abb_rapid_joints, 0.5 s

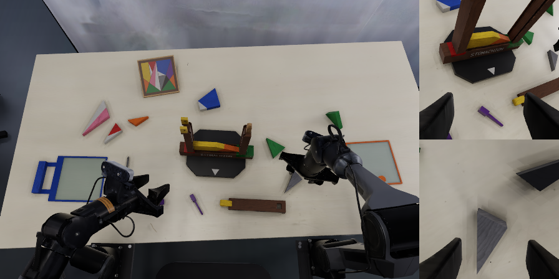R joints 8 91 -40 1 46 35, 225 -266 60, -2 0 -100, -48 -88 1, 53. L joints -18 41 -28 -34 40 17, 171 140 221, 53 -56 -64, -47 -82 33, 58. Camera 7 6 907, 37 0 -93, -3 -100 -1
T_ROB_R: MoveAbsJ [8.3,91.4,-40.3,1.0,46.2,34.8], vmax, fine, tool0;
T_ROB_R: g_MoveTo 53.3;
T_ROB_L: MoveAbsJ [-17.6,41.0,-28.1,-34.3,40.2,17.4], vmax, fine, tool0;
T_ROB_L: g_MoveTo 58.0;

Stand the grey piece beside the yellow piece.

T_ROB_R: MoveAbsJ [8.5,96.4,-36.9,1.0,36.8,35.3], vmax, fine, tool0;
T_ROB_R: g_MoveTo 54.6;
T_ROB_L: g_MoveTo 58.6;
